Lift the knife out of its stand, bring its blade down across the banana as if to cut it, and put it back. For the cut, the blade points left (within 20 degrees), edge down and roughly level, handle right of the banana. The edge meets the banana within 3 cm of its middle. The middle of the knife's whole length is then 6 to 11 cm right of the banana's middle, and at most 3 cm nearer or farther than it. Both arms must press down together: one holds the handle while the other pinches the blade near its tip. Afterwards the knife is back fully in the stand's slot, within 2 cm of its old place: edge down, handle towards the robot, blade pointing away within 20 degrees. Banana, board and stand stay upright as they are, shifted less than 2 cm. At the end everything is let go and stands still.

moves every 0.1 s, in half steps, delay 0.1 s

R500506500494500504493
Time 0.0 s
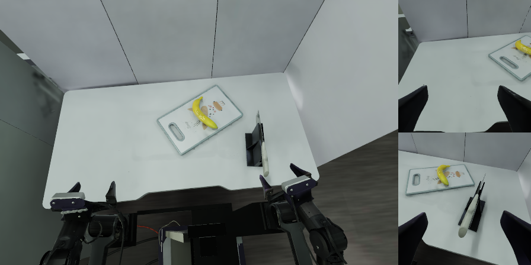C566 R559666289474547584594493533100 L415663280492549587599510504099

R502512502486502505493
R502524504469504510490
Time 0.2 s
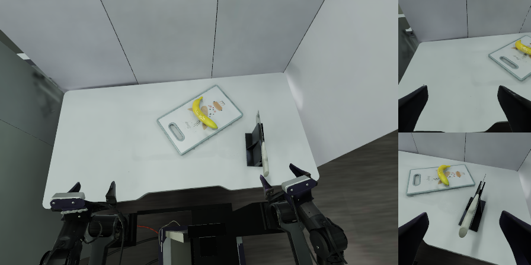C566 R559667288474548584594494533095 L415663280492549587599510504099

R506534506457508511493
R507540508445514511491
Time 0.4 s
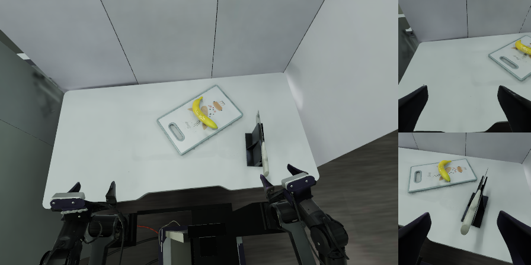C566 R559669289473555579595500533089 L415663280492549587599510504099

R509544511439520508494
R509542515442528500491
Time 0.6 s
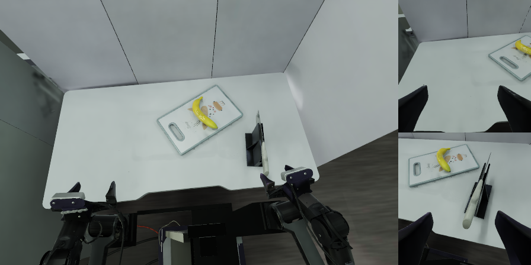C566 R559673289473566570595508529083 L415663280492549587599510504099

R511538519446532493493
R509530521459530487490
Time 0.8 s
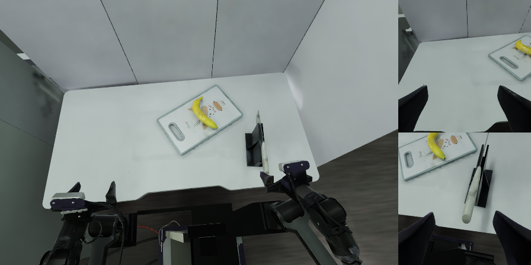C566 R560677291477577560597513521077 L415663280492549587599510504099

R503516516477524489493
R503512520485526485500
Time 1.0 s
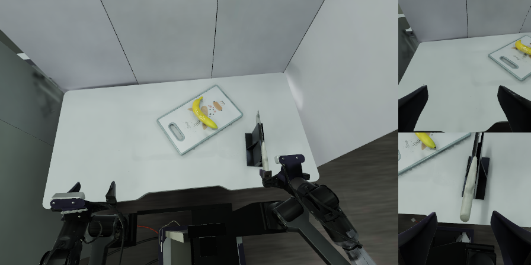C566 R560680292485585550599511511070 L415663280492549587599510504099

R503508522489526483493
R500506524491524481493
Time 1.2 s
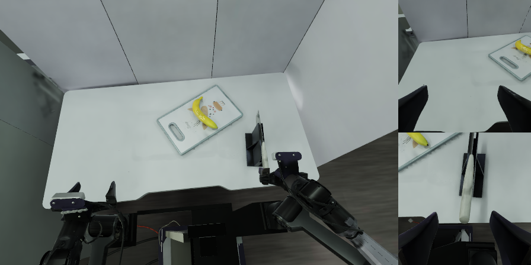C566 R560680293490587548599508506068 L415663280492549587599510504099

R499502518495518486490
R499500514499514488493
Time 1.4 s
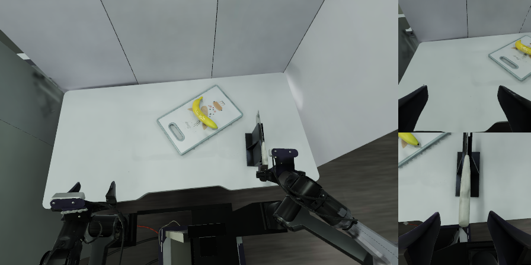C566 R559681295498589546600503499060 L415663280492549587599510504099

R501498508501508492500
R504496506500506494500
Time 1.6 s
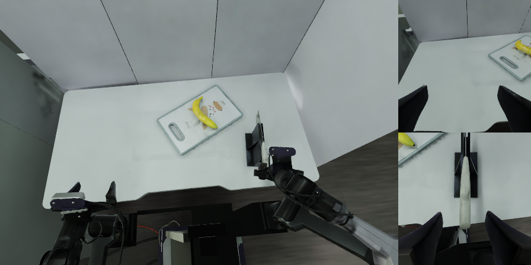C566 R559682296500589546600502498057 L415663280492549587599510504099

R506496504
R506496502
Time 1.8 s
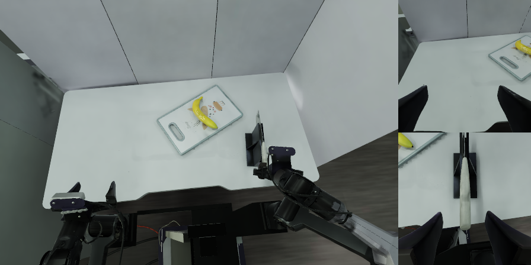C566 R559681296501589546600501496057 L415663280492549587599510504099

R506498502
R506496502
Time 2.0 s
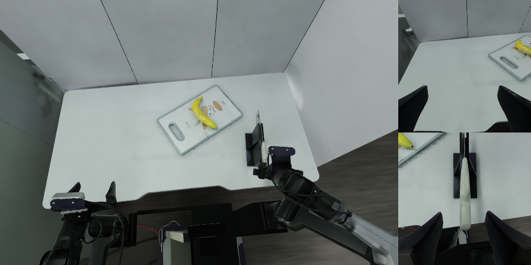C566 R559681296501589546600501496057 L415663280492549587599510504099

R504498502
hold
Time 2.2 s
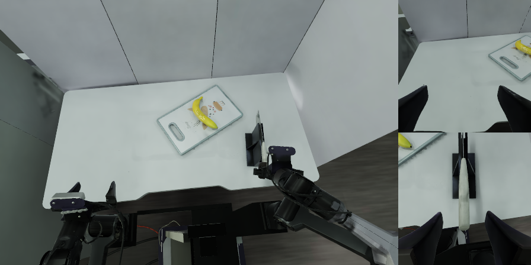C566 R559681296502589546600500496057 L415663280492549587599510504099

hold
hold
